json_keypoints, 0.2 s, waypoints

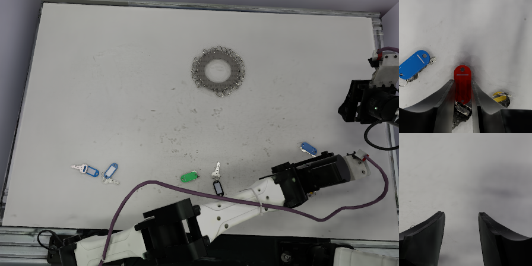R 391 -381 112, 55 5 -83, 8 -100 0, 41. L 228 -308 31, 24 -68 -69, -94 -33 0, 21. Camera 158 17 767, 22 0 -97, 4 -100 1
{"right": {"points": [324.1, -386.9, 212.2, 388.1, -350.8, 112.5, 393.1, -411.7, 112.4]}, "left": {"points": [200.1, -225.4, 113.6, 209.1, -314.2, 30.8, 247.5, -300.9, 30.7]}}

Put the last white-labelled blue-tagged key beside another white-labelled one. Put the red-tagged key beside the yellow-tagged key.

{"right": {"points": [324.2, -387.1, 213.6, 389.2, -351.0, 114.3, 393.9, -413.3, 114.4]}, "left": {"points": [198.2, -230.6, 102.6, 203.1, -323.8, 22.1, 255.2, -304.6, 22.3]}}
